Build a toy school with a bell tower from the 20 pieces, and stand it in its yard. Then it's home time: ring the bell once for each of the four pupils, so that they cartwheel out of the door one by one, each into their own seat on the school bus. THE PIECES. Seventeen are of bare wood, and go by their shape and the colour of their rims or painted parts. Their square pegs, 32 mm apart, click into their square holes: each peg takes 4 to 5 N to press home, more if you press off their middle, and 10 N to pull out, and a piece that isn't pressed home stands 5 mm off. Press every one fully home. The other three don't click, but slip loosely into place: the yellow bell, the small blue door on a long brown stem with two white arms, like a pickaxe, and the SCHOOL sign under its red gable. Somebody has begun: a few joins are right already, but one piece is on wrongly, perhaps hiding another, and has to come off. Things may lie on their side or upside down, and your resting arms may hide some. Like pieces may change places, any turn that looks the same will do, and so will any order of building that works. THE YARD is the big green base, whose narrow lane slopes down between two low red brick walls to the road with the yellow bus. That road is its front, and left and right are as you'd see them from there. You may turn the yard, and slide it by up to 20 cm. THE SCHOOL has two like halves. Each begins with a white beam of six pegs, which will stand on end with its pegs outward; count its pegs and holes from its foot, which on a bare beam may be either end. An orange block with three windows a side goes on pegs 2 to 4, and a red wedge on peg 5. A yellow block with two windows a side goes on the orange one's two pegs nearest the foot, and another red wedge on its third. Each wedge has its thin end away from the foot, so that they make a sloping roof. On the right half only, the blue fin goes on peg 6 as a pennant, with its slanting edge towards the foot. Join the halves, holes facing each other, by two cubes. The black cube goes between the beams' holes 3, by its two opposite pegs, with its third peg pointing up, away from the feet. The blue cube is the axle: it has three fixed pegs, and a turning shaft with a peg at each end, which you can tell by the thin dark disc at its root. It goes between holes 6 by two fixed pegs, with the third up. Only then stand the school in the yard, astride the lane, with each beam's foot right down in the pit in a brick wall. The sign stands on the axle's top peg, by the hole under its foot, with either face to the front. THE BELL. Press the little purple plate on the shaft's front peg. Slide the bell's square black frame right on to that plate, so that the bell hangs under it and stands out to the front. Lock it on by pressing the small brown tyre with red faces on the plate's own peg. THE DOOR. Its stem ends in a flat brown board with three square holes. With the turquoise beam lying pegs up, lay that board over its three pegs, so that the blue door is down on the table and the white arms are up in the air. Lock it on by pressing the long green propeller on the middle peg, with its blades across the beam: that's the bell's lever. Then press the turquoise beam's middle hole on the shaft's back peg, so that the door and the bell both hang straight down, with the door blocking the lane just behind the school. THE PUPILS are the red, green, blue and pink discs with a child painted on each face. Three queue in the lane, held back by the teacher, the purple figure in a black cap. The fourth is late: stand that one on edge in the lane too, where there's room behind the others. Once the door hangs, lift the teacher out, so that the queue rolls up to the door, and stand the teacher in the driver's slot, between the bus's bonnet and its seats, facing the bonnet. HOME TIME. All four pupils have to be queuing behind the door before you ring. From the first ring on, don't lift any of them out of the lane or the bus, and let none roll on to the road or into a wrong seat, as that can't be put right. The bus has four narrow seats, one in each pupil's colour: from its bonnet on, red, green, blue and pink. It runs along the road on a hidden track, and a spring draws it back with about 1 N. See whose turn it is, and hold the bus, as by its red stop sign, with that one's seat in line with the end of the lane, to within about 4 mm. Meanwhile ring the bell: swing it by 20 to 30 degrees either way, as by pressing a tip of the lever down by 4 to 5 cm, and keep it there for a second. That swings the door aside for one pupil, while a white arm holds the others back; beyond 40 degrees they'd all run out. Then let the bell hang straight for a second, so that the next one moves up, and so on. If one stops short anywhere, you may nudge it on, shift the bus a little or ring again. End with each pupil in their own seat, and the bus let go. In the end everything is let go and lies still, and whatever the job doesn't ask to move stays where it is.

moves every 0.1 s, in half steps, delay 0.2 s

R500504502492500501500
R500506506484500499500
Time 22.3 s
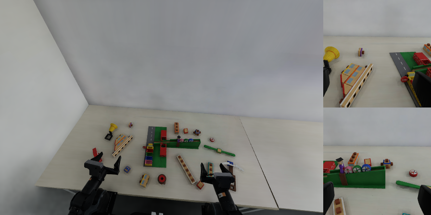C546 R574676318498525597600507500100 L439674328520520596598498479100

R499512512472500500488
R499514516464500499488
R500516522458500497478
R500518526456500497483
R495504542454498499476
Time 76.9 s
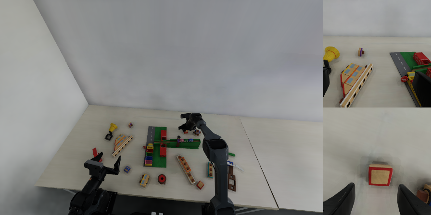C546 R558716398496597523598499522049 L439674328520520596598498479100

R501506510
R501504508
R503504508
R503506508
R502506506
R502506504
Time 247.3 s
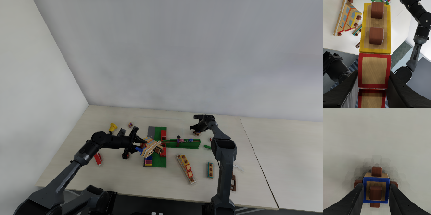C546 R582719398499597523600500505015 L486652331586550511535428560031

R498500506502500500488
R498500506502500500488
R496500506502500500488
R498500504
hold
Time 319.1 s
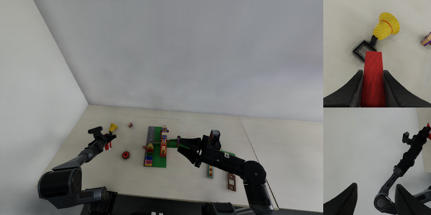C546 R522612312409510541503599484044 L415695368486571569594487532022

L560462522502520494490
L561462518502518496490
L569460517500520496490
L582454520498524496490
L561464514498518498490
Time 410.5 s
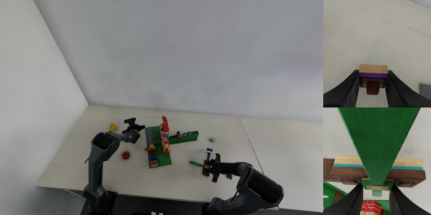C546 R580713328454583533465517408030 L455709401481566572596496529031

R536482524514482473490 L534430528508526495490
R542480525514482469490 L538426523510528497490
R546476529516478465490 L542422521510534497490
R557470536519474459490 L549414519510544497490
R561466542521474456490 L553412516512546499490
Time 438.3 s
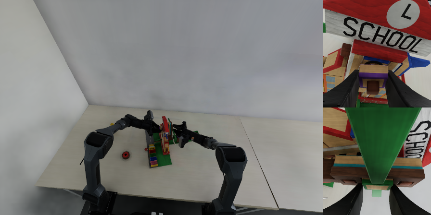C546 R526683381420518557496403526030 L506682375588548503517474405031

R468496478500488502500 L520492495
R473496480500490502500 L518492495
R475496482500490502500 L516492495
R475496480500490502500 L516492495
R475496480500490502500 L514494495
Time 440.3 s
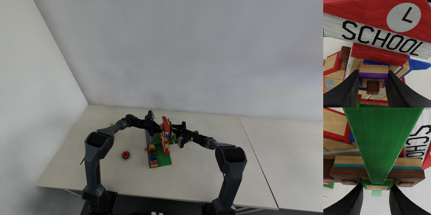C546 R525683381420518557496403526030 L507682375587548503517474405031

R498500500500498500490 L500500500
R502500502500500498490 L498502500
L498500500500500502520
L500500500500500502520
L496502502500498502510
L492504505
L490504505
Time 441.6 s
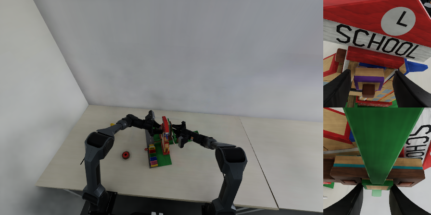C546 R525683381420519557495404526030 L508681374587548502517474405050

L488504503
L488504503
L488504503
L490504503
L494502500
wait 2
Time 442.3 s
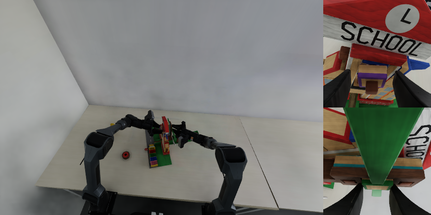C546 R525683381420519557495404526030 L506682375587549503518474405050

hold
L478488500
L456478499
L434484509498494504500
L425496513496488506500
L429506515495488508500
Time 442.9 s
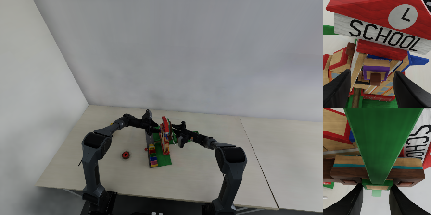C546 R525683381420519557495404526030 L500679376587549506520476405050

L429518519493484511500
L429526523493480513500
L428532525493478513500
L447524522495482510500
L445526520497482510507
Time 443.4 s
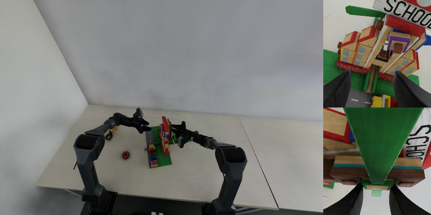C546 R525683381420519557495404526030 L485683381582556515534476409050

L437528520497478512508
L429534523495476514500
L445526520497480510500
L443526516495480510500
L435528515495478512500
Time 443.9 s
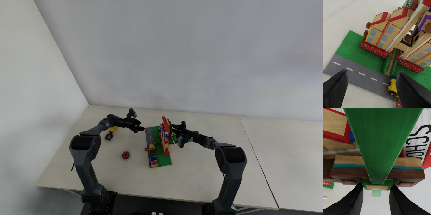C546 R525683381420519557495404526030 L472688386574562526548478415058

L425534515495476514500
L441526512497482510500
L441526510495482510500
L432528507495478510500
L422532508495476514500
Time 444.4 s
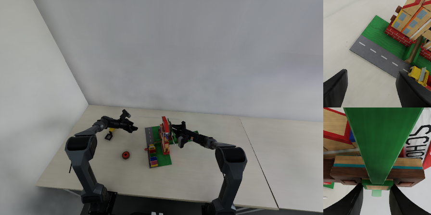C546 R525683381420519557495404526030 L459693388565568534561481423058

L440524506497480510500
L440524504495480510500
L432526501495478510500
L422530498495476512500
L438524498495482510500
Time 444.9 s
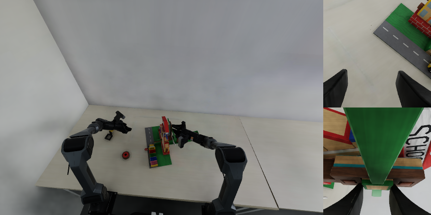C546 R525683381420519557495404526030 L445698389554574540572484433058

L438524496495482510500
L431526493495480512500
L421530490495476514500
L439524492495480510500
L439522490495480510500
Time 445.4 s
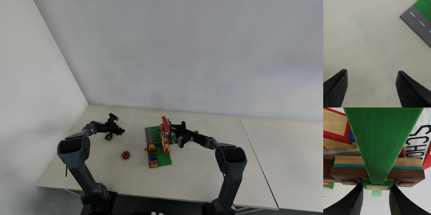C546 R525683381420519557495404526030 L431704388541579545582489444058

L433524487495480510500
L423530483495478512500
L439522488497482510500
L445524486497482510500
L447524484495484510500
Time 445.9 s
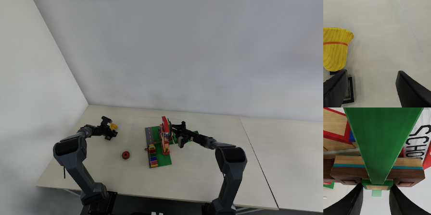C546 R525683381420519557495404526030 L417708385528583548590494457058

L449524484495484510500
L451520487497486508500
L461518489496488506500
L475514494496492504500
L488518499498496502500
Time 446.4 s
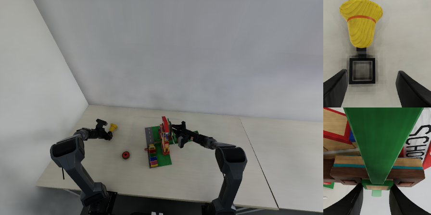C546 R525683381420519557495404526030 L407712382519585548594498465058

L494524502498496502500
L494528504
L494528504
L496526504
L498526506496496500500
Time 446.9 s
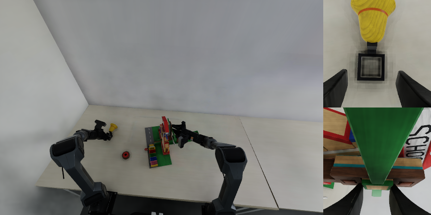C546 R525683381420519557495404526030 L405715382517586548595500468058

L496522506
L496516504
L498510506
L500508506
L500506506
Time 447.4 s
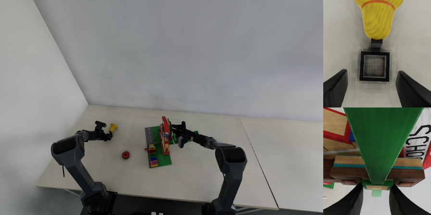C546 R525683381420519557495404526030 L404717382515587548595501469058

L500506506
L500506506
L500504506
L500500504
hold
hold
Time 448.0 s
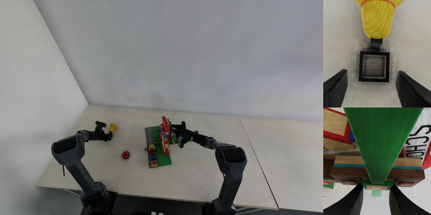C546 R525683381420519557495404526030 L405718383516587547595500469058

hold
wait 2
L504506506
L507512512502502500500
L507516514
L505518514
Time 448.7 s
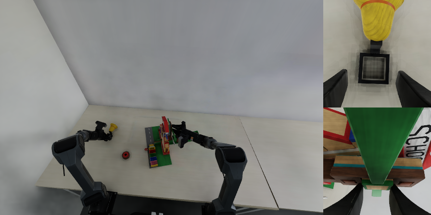C546 R525683381420519557495404526030 L405719384516587547595499470058

L503512508
L502512506
L503512508
L503512508
L503514508
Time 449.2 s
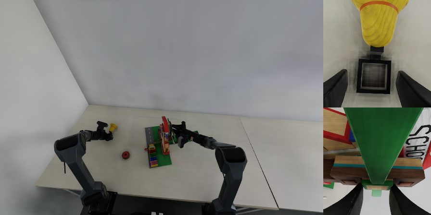C546 R525683381420519557495404526030 L406722386515586548595499470058

L503514508
L502512506
L500506504500502502460
L500502502500502502460
L500500500500502502460
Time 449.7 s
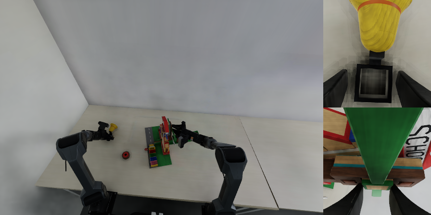C546 R525683381420519557495404526030 L406725387515587548595499470043

L500500500500504502460
L500500500500504502460
hold
hold
hold
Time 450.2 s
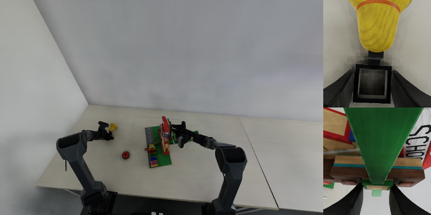C546 R525683381420519557495404526030 L406725387515587548595500470043

hold
L500480498
L500458498
L512440501499492490490
L525428508499486482490
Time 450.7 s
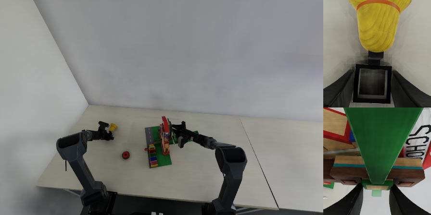C546 R525683381420519557495404526030 L406724387515587546595501468043

L541438513496476472490
L551452512494472466490
L555462512489470463490
L555466512489470463490
L555466512489470463490
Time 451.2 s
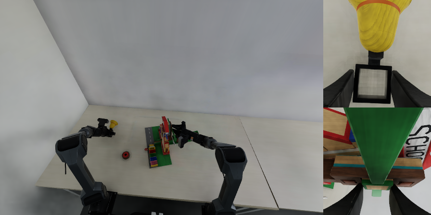C546 R525683381420519557495404526030 L413715388522587545597484483043

L557466510487470463490
L557464510487468463490
L559464510485468463490
L559464510485468463490
L559464508483470461490
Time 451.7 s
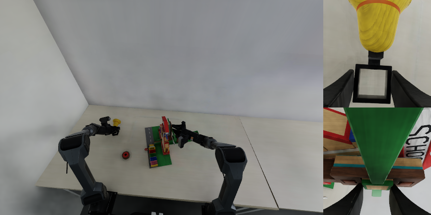C546 R525683381420519557495404526030 L423712390532585541592462507043

L559464506483470461490
L559464506481470463490
L558464504479472463490
L560462502479472463490
L560462500479472463490
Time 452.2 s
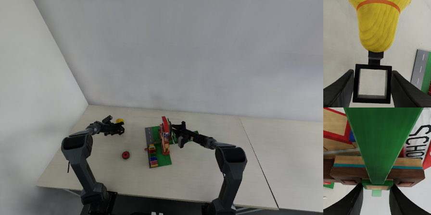C546 R525683381420519557495404526030 L434709390543582537577445532043

L560462500477472464490
L560462498476474466490
L560460498476474466490
L562460496476476466490
L562460494474476466490
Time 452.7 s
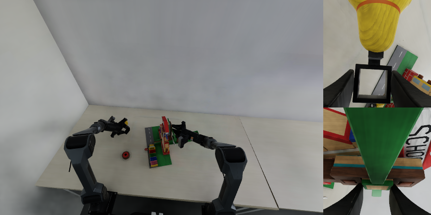C546 R525683381420519557495404526030 L446706390554578531556439556043

L562460492472476466490
L562460492472476468490
L561458490470476468490
L561458488470478468490
L561456486468478468490
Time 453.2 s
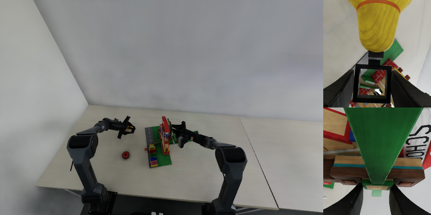C546 R525683381420519557495404526030 L457703388564573525533445577043

L561456486468480468490
L561456484466480470490
L561454482466480470490
L561456480464480470490
L561454480464482470490
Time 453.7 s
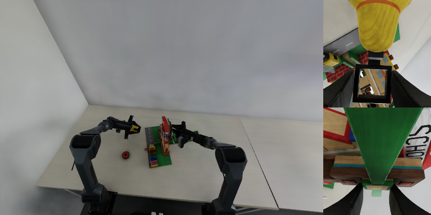C546 R525683381420519557495404526030 L468698385572567519512462592043

L561454478462482473490
L560454476462484473490
L560454474460484475490
L560452474460484475490
L562452472458486475490
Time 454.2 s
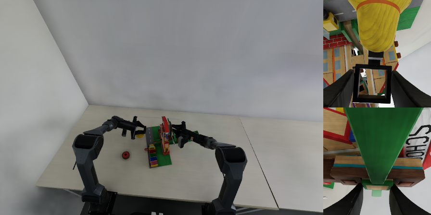C546 R525683381420519557495404526030 L479694381580559512495487599043

L562452470456486475490
L560452472460488479490
L554458474465490482490
L547462479471492484490
L533468484481494487490
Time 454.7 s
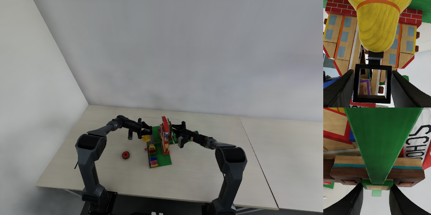C546 R525683381420519557495404526030 L490689376585553505485515598043

L529474490489498489490
L528478492493498490490
L526480494495500492490
L526482496496498494490
L524484498496498494490
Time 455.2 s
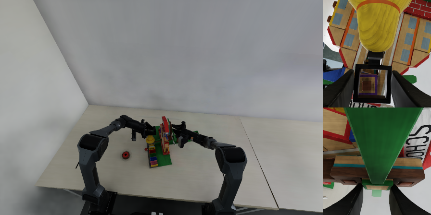C546 R525683381420519557495404526030 L496687374587550502484523596043

L522484500496496494490
L522486502498496494490
L516486503498496494490
L510486503498496494490
L506486504498496496490
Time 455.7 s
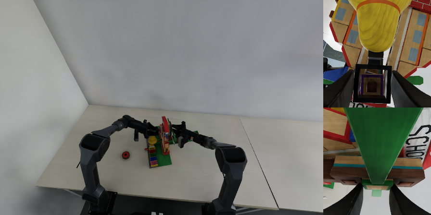C546 R525683381420519557495404526030 L500686373587550502485524596043

L504486504
L504486504
L504488502
L504488502
L504490500
